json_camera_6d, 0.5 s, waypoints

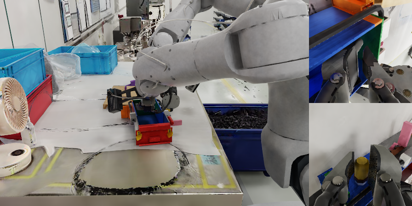R 55 18 914, 13 92 -36, 15 -38 -91, 16. L -34 2 897, -13 33 93, -13 -94 32, 0. Camera 400, 0 -93 -38
{"right": {"position": [0.055, 0.018, 0.914], "rotation": [0.981, -0.062, 0.183, 0.147, -0.377, -0.915], "gripper": 0.016}, "left": {"position": [-0.034, 0.002, 0.897], "rotation": [-0.983, 0.083, -0.165, -0.133, -0.939, 0.316], "gripper": 0.000}}

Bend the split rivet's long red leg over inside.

{"right": {"position": [0.055, 0.018, 0.914], "rotation": [0.981, -0.063, 0.183, 0.146, -0.376, -0.915], "gripper": 0.000}, "left": {"position": [-0.038, 0.013, 0.906], "rotation": [-0.983, 0.080, -0.165, -0.129, -0.939, 0.319], "gripper": 0.000}}
